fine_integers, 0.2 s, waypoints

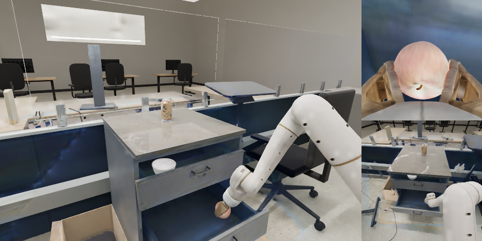R 603 -91 -400, 42 2 -91, -5 100 0, 77. Camera 51 634 350, 75 -60 -28, -62 -78 1
60305,-9109,-39975,-696,27100,166,7709

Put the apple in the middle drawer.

60506,-9428,-41490,-650,27169,112,5822
